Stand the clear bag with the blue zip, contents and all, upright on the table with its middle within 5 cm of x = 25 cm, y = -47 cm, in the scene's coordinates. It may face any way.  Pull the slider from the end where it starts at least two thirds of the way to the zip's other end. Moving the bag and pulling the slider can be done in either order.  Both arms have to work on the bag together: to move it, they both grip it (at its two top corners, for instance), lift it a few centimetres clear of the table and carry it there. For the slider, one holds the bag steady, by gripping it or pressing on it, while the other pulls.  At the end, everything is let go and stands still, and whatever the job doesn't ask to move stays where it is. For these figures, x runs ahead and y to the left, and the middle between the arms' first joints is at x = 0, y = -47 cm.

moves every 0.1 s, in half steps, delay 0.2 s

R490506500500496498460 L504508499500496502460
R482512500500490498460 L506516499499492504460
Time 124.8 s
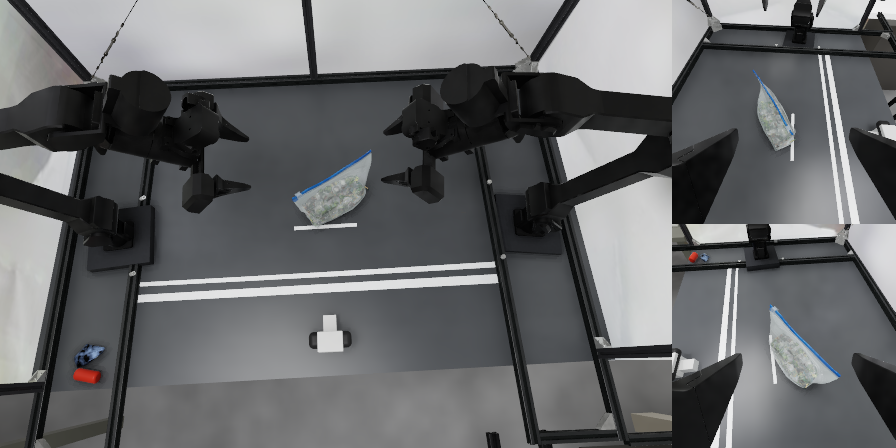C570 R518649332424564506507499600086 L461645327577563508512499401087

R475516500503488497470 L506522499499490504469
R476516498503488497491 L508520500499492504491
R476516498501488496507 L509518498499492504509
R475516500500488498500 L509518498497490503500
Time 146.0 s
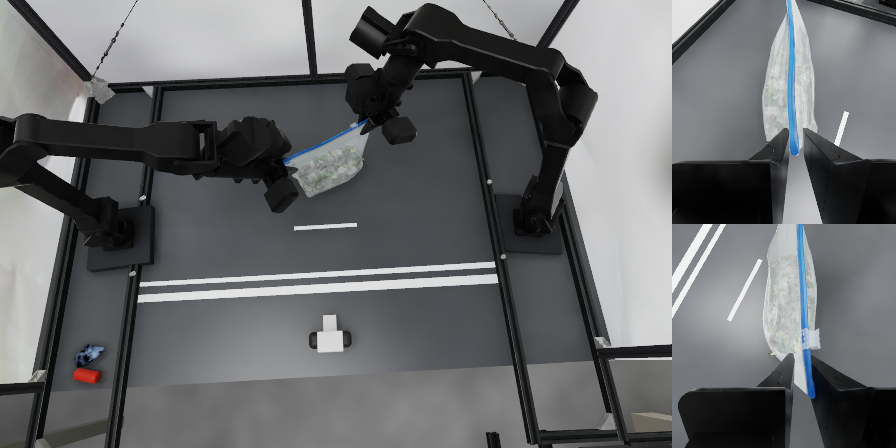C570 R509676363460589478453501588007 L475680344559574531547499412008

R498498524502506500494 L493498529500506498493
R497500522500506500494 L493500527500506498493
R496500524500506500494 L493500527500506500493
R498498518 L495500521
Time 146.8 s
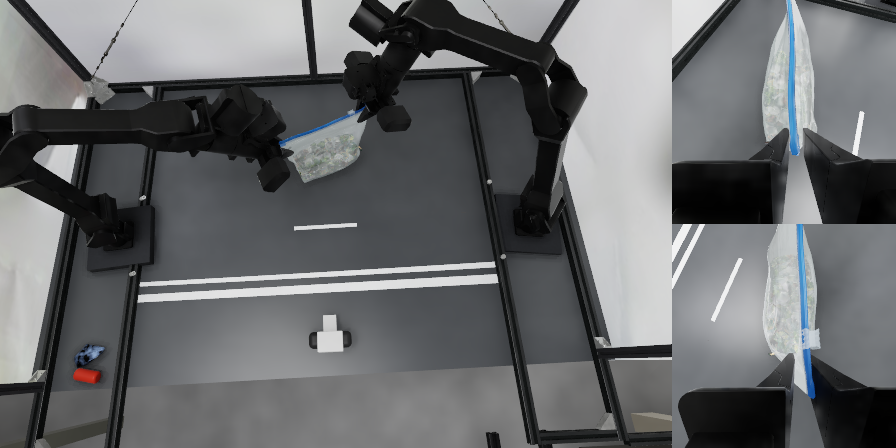C570 R508676371459589480459501591006 L473679354562574527541499409008

R498498524500506500494 L495498528498506500493
R499498522500506500494 L493500527498506500493
R498500516 L495500521
R498500518500506500494 L495498521500504500493
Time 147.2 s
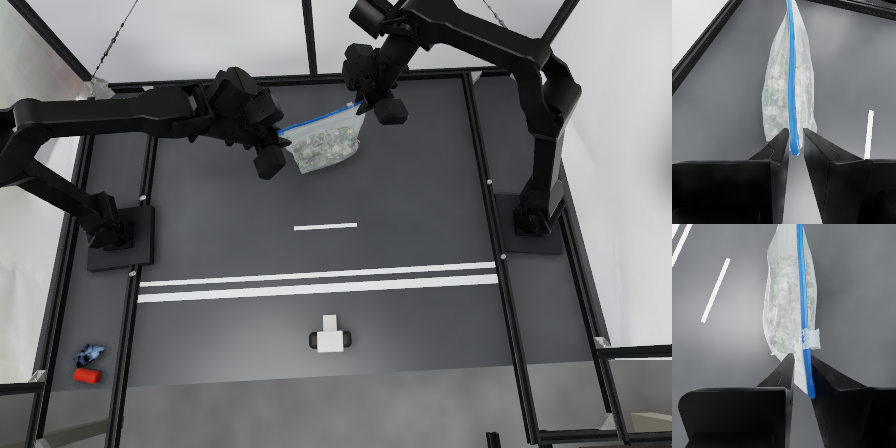C570 R507676375458589482463501593006 L471679360563574524537498407008

R497498520500506500494 L496498526500506500493
R496498524502506500494 L495500530500506500493
R496500524502506500494 L493500529500506500493
R495498521500506500494 L493500527
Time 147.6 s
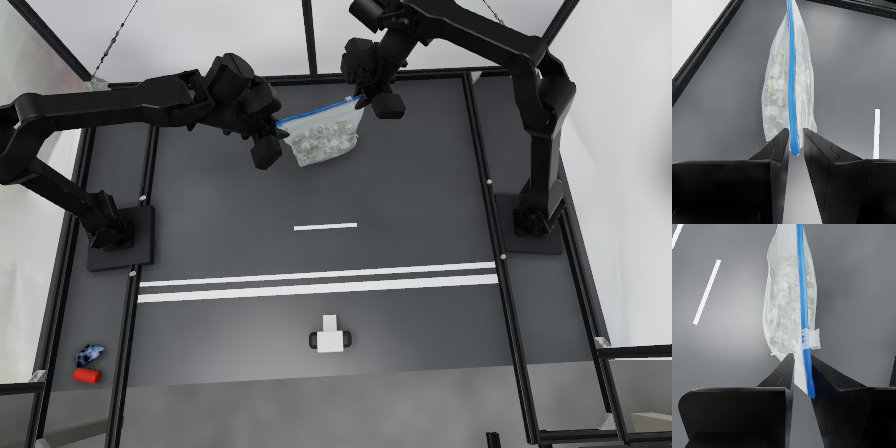C570 R507676379457589484467501594006 L470679366564574521533498406008

R496498524500506500494 L493500527500506500493
R498498518 L495500521
R498506516500504500494 L495506521498504500493
R497508520500506500494 L497510522498504500493
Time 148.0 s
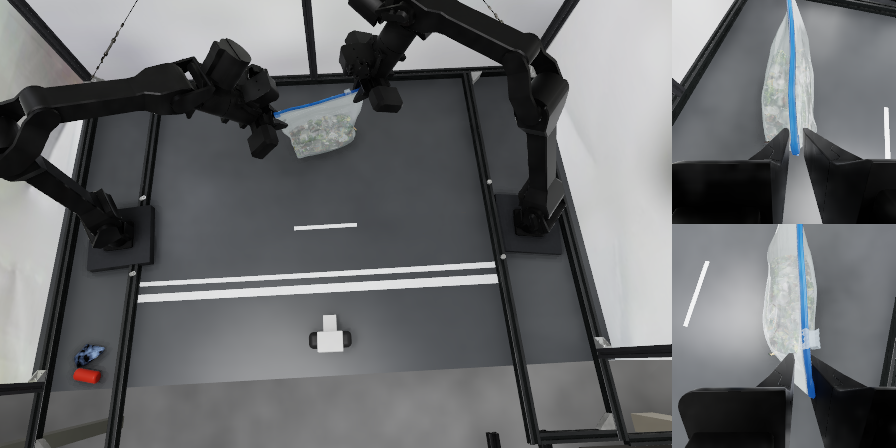C570 R506676383457589485470501595006 L469680371565574519530498405008

R497512520500506500494 L494514523500506500493
R495510519502506500494 L494512523
R498510516 L495510519500504500493
R498508516500504500494 L496510517
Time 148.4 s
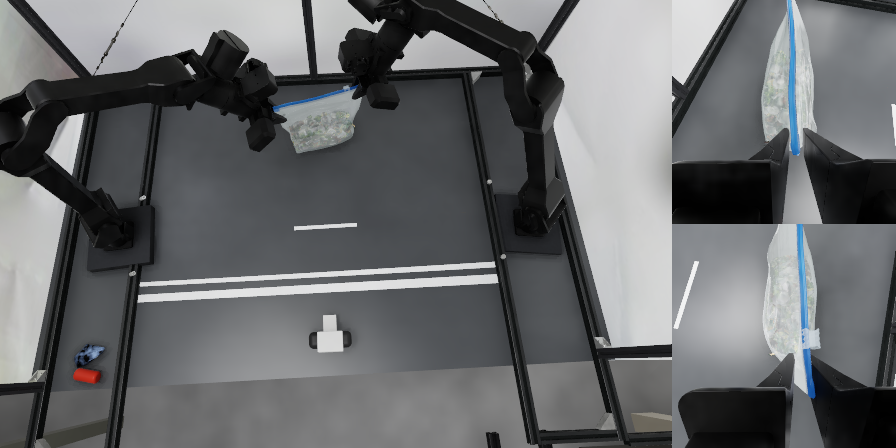C570 R505679386456589487473501596006 L468682375566574516527498404008

R499508514 L496508517500504500493
R500504510 L497506514
R500508508502502500494 L498508508
R499512504 L499512504
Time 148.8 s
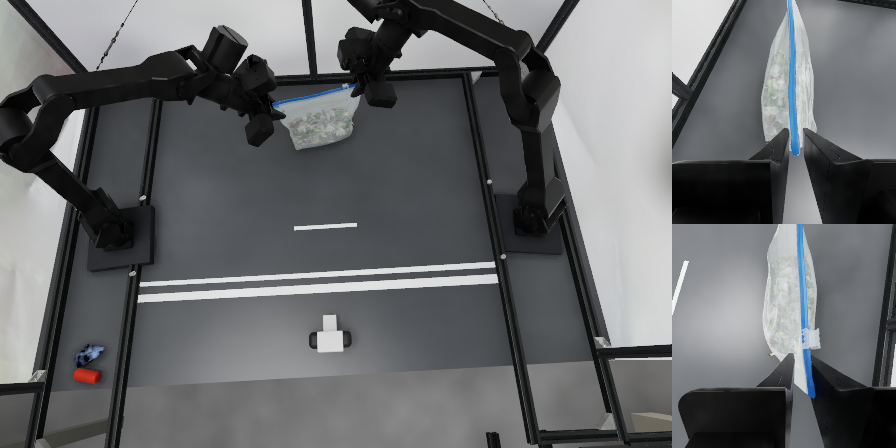C570 R505680389456589487475501597006 L468683378566574515525497403008

R500514502 L500514502
R501510504 L500512502
R501510504 L499510504
R500510502500502500494 L500510502
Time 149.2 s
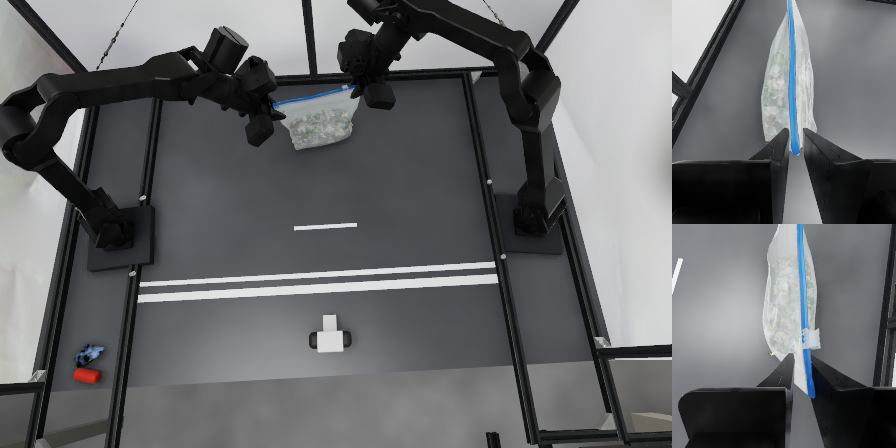C570 R505682389456589488475501597006 L467686379566574515525498403008

R501508502 L500508502
R501510502 L500508502498502500493
R500508502 L499508504
R499506504 L500508502
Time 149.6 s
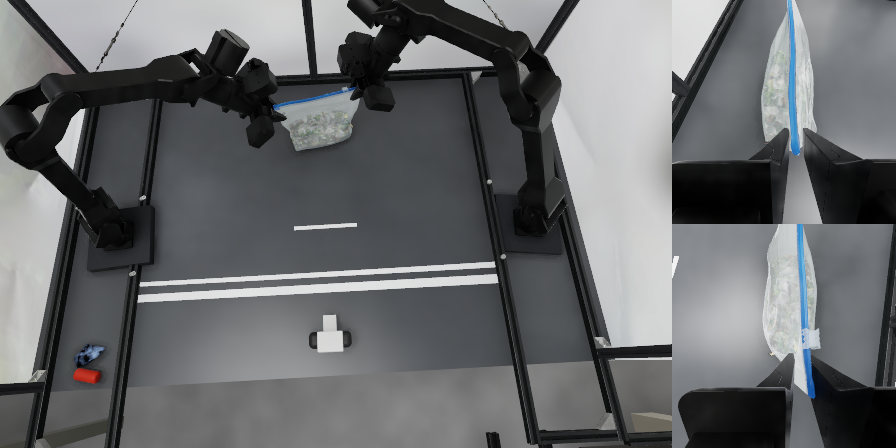C570 R505684389456589488476501597006 L467687379566574515524497403008

R500506502 L500506500
R501508502 L498510500
R501510502 L498510500
R500508500 L500510498
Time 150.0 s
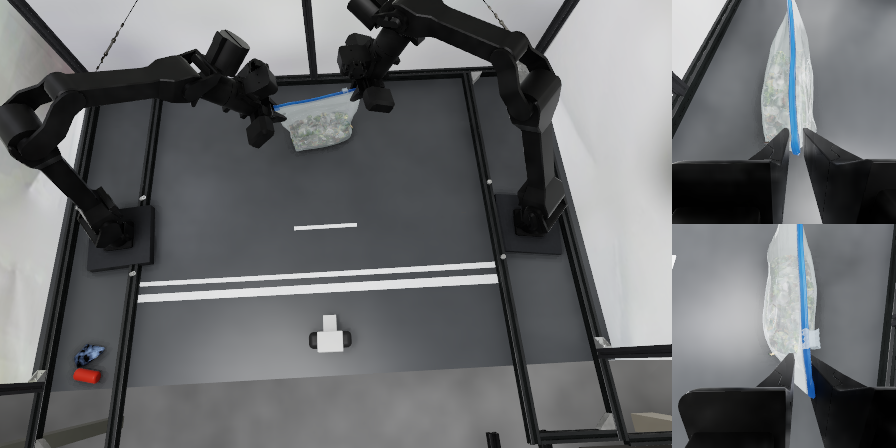C570 R505686389456589488476501597006 L467689379566574514524497403008

R500508500 L500510498
R501508502 L500506498
hold
L498504500
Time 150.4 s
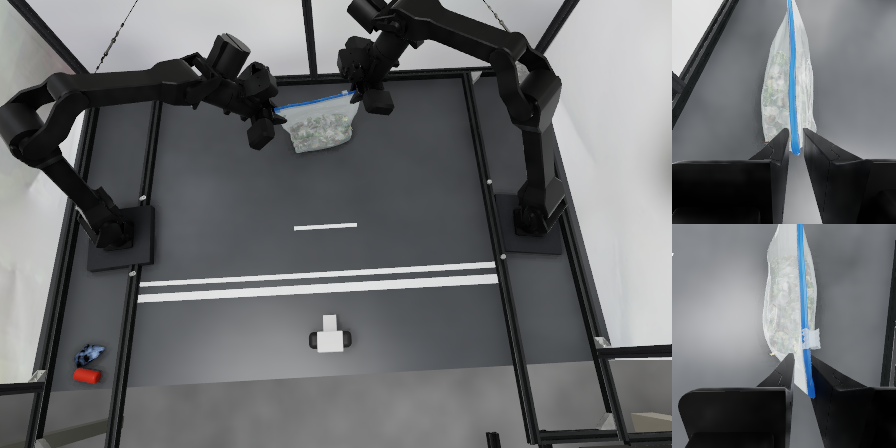C570 R505687389456589488476501597006 L467690379566574514524497403008

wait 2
R501500502500502498539 L500502498500500502538
R502500500500502498539 L500502498500500502538
R500498502502500500532 L500500500500500500532
R499502496498498500511 L499500504500500500510
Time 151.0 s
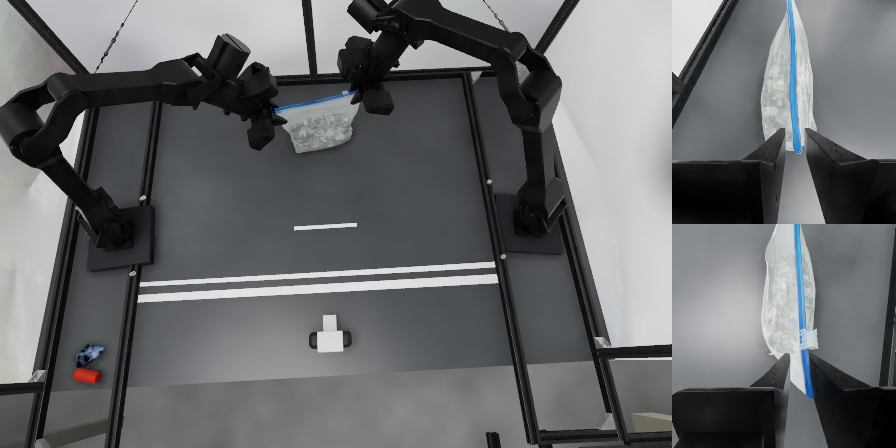C570 R505687390456589490477500597034 L468690379566574513523497403035

R499500496
hold
hold
hold
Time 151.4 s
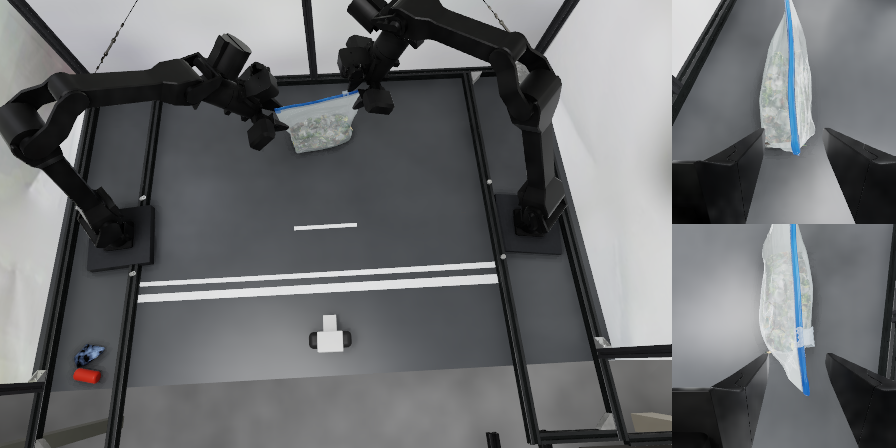C570 R505687390456589489477500597045 L468690379566574513523496403045

R504492499 L492490498
R508480500 L486480497
R512476503 L484474496500498502500
R512474503 L486472497
R510482502500500498500 L488480497500500502500
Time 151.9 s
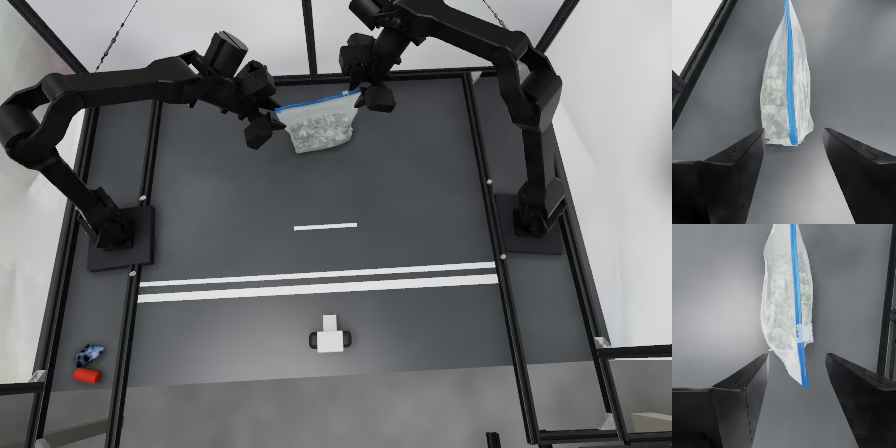C570 R507684391457589489477501597045 L465687378566574513524496403045

R510482502 L490480498
R510478502 L486478499499500504500
R512476503 L484474496
R514474503500500498500 L486472497
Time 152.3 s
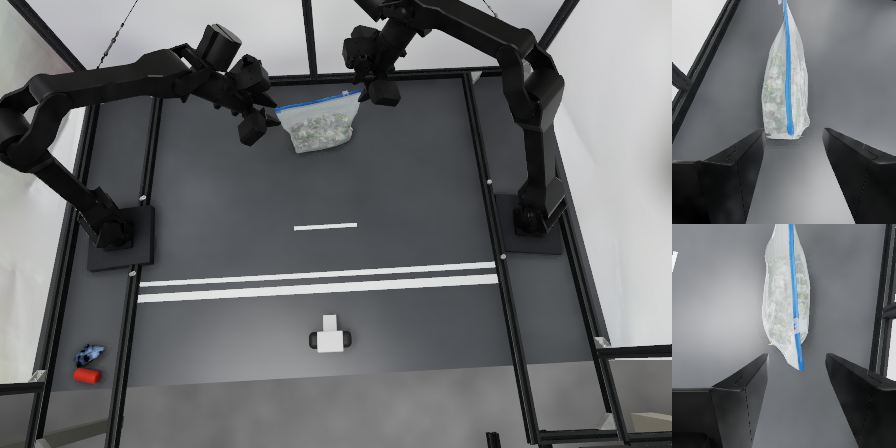C570 R509680391457590489477501597045 L463682378564576513524496403045

R514476503 L486474497501500502500
R514476503 L484474496
R514478503500500498500 L484472496500500502500
R508484502 L490480500
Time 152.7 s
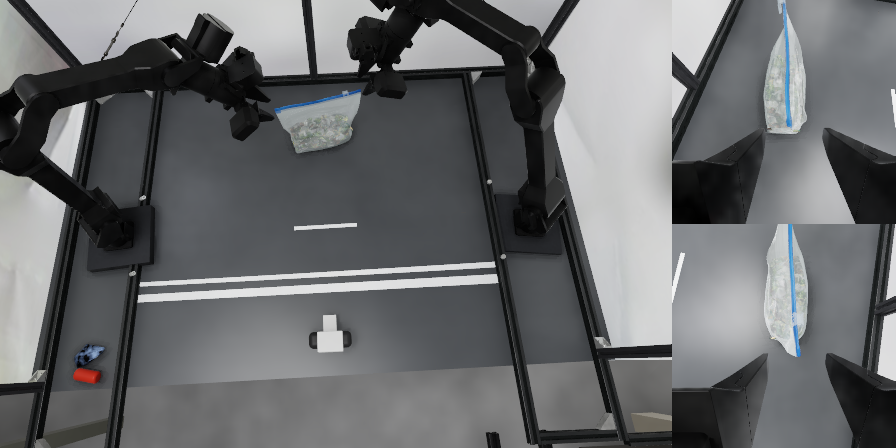C570 R511675392458590489477501597045 L460678377563576513524496403045

R502490500 L496490499
hold
hold
hold
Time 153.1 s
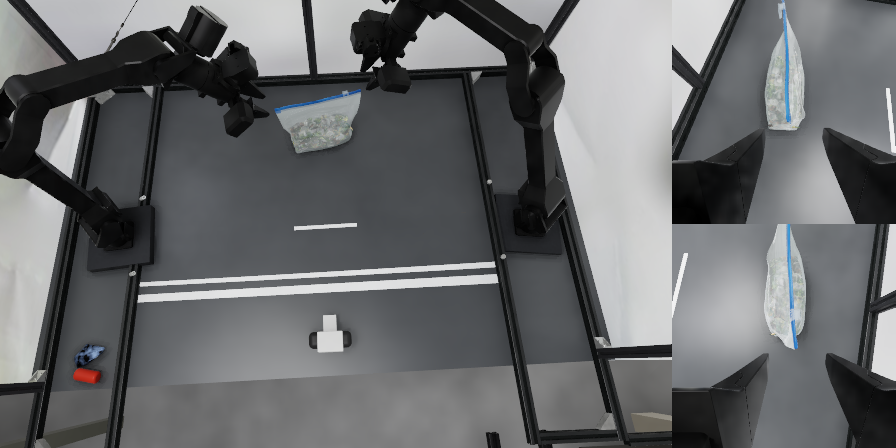C570 R512673392458590489477501597045 L459675377563577512524496403045

hold
hold
hold
hold
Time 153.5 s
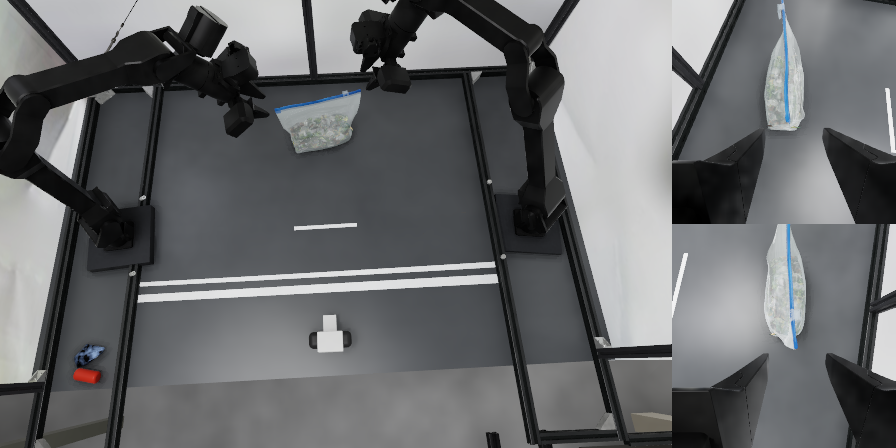C570 R512673392458590489477501597045 L459675377563577513524496403045

hold
hold
hold
hold
